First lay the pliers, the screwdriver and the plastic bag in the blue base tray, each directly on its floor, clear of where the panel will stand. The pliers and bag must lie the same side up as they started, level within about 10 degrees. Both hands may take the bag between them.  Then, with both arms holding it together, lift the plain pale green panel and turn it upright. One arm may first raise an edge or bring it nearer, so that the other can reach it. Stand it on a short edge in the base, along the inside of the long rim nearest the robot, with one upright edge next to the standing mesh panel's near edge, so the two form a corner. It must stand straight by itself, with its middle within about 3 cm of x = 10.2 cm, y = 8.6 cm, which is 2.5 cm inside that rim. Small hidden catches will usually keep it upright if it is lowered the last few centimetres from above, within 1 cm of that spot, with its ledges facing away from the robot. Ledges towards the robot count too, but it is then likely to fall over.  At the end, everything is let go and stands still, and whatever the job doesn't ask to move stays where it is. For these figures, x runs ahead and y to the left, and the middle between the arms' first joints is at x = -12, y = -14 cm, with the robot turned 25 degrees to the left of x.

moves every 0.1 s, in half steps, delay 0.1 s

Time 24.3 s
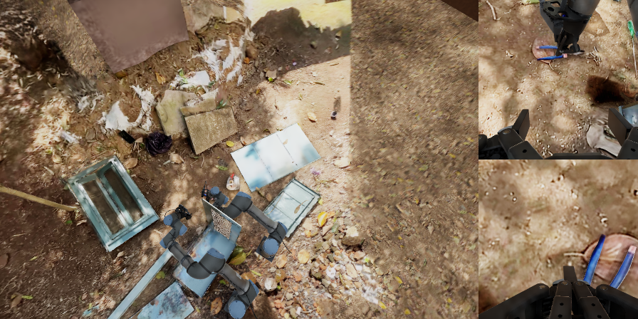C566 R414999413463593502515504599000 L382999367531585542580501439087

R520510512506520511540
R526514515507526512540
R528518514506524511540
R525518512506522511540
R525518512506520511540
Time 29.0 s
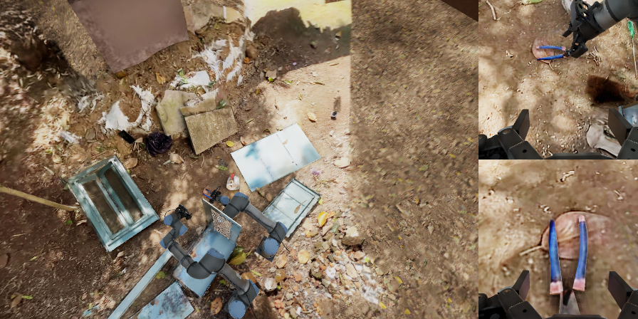C566 R426999422450579536559500581087 L382999367531585542580501439087

R493530508
R495526507
R495526507502498499500
R493526508
R491530509
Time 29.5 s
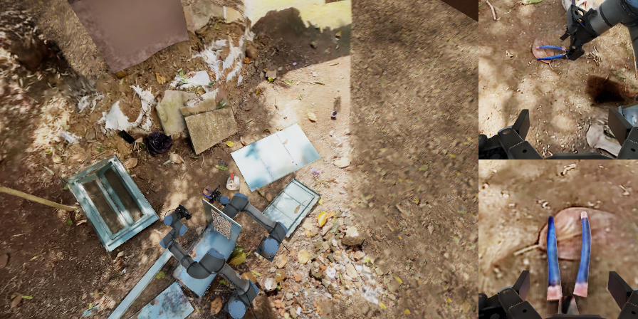C566 R425999424450579536558500581087 L382999367531585542580501439087

R493524508
R495524507500498500500
R497522506
R497518506
R497512504
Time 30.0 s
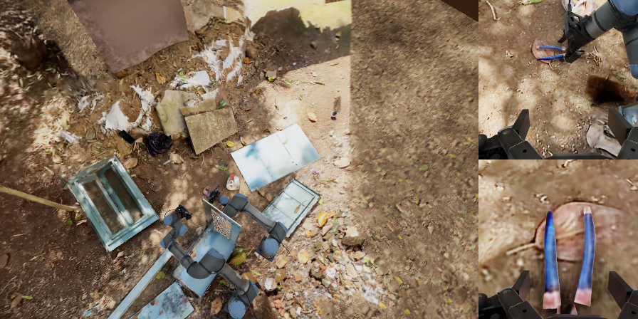C566 R423999425450579536557500582087 L382999367531585542580501439087

R497508504
R498506501
R498502501500498500460
R500500500500498500460
R500500500500498500460
